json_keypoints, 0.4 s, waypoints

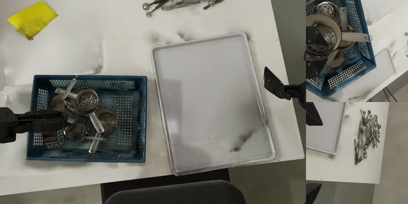R 378 -347 145, 79 20 -58, 25 -97 1, 108. L 296 260 122, 10 -71 -69, -59 -61 54, 25. Camera 163 -6 862, 20 1 -98, -12 -99 -4
{"right": {"points": [283.0, -371.5, 214.5, 362.1, -285.6, 144.9, 394.1, -409.3, 145.9]}, "left": {"points": [284.4, 345.7, 205.0, 283.1, 246.6, 133.7, 309.2, 273.6, 109.6]}}

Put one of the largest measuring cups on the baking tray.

{"left": {"points": [284.6, 342.3, 202.4, 289.8, 250.2, 125.1, 301.6, 262.1, 114.2]}}
